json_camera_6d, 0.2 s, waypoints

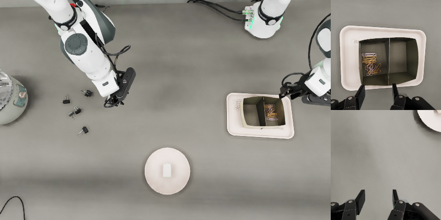R -179 -53 936, 21 38 90, -34 89 -30, 51. L 497 -57 896, -16 33 93, -99 -8 -15, 50. Camera 1035, -4 -34 -94
{"right": {"position": [-0.179, -0.053, 0.936], "rotation": [0.916, 0.242, -0.319, -0.339, 0.892, -0.298], "gripper": 0.051}, "left": {"position": [0.497, -0.057, 0.896], "rotation": [-0.021, 0.941, -0.338, -0.986, -0.075, -0.148], "gripper": 0.050}}

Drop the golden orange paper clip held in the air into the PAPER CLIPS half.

{"right": {"position": [-0.180, -0.053, 0.936], "rotation": [0.916, 0.243, -0.318, -0.340, 0.892, -0.297], "gripper": 0.050}, "left": {"position": [0.498, -0.057, 0.895], "rotation": [-0.025, 0.941, -0.337, -0.986, -0.078, -0.146], "gripper": 0.050}}
